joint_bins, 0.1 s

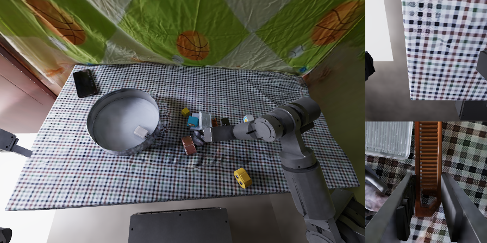R joints 125 -95 -99 -80 -14 99 19, 488 -150 31, 34 2 -94, 7 -100 0, 21. L joints 56 73 -87 -105 -13 141 -21, 412 535 104, -2 1 -100, 1 -100 -1, 96. Camera 265 51 580, 46 -9 -88, -6 -100 7

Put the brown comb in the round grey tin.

130 127 128 126 128 131 127 43 128 128 128 128 128 128 128 255
